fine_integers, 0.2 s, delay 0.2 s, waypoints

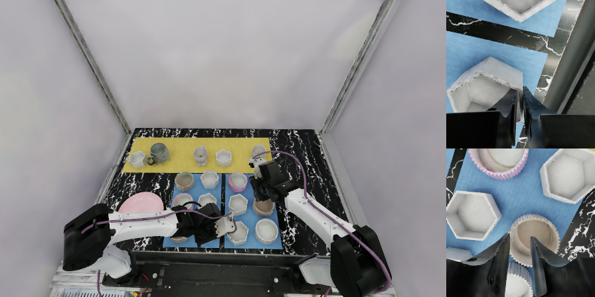R 298 -170 111, 56 26 -79, 42 -91 0, 24. L 131 33 34, 10 -39 -92, -97 -25 0, 4. Camera -121 -54 885, 65 4 -76, 4 -100 -2
29760,-16977,11111,-27753,-6184,-9584,2367,13053,3252,3407,22540,-17426,4673,402

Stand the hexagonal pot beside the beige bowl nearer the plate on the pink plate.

29691,-17008,11035,-27805,-6092,-9655,2402,13053,3252,8407,22628,-17496,4559,0
